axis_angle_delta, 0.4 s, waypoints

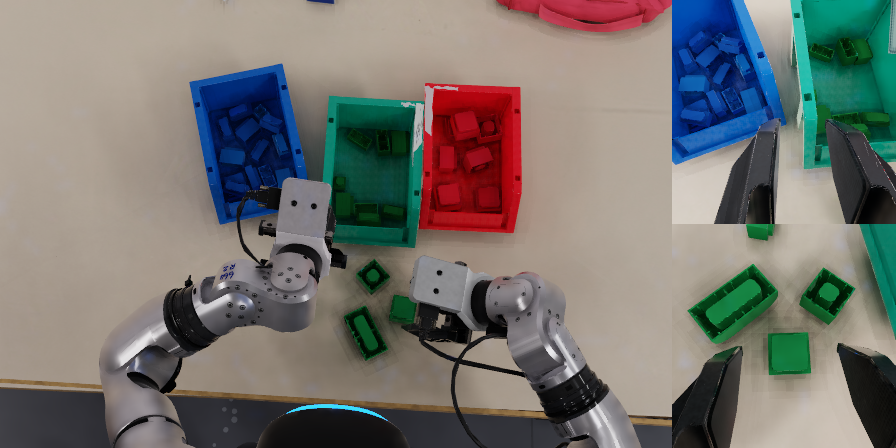R 249 -77 59, 5 69 -72, 100 -9 -2, 52. L 334 52 123, 78 -3 -62, -5 -100 -1, 25. Camera 40 -7 1067, 28 3 -96, 11 -99 0

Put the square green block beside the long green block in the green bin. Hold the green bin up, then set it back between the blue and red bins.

right position: 0.0 0.0 0.0; rotation: -0.05 -0.51 -0.86 0.2; gripper: 5.0
left position: 1.3 -1.2 -0.9; rotation: -0.06 0.34 0.94 5.4; gripper: 2.4
